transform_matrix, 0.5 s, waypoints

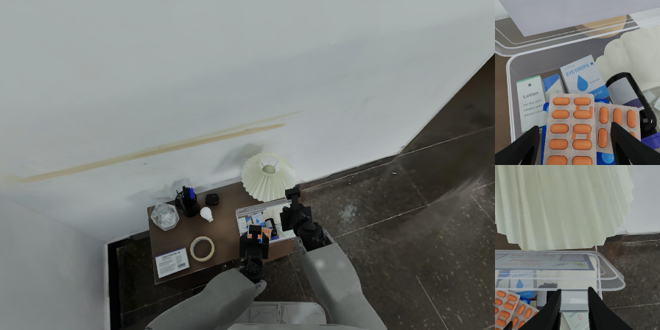R 469 -76 189, 68 15 -71, 23 -97 1, 22. L 406 42 68, 79 -6 -61, -7 -100 0, 59. Base. Camera 159 59 1020, 51 1 -86, 1 -100 -1
right matrix: 0.691 0.231 0.685 0.469 0.173 -0.973 0.154 -0.076 0.702 0.012 -0.712 0.189; gripper: 0.022
left matrix: 0.606 -0.069 0.793 0.406 -0.040 -0.998 -0.056 0.042 0.795 0.002 -0.607 0.068; gripper: 0.059
base: 0.000 0.000 0.000

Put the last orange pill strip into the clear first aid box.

right matrix: 0.692 0.239 0.681 0.466 0.178 -0.971 0.159 -0.075 0.699 0.011 -0.715 0.185; gripper: 0.018
left matrix: 0.596 -0.055 0.801 0.378 -0.039 -0.998 -0.040 0.092 0.802 -0.007 -0.597 0.103; gripper: 0.060
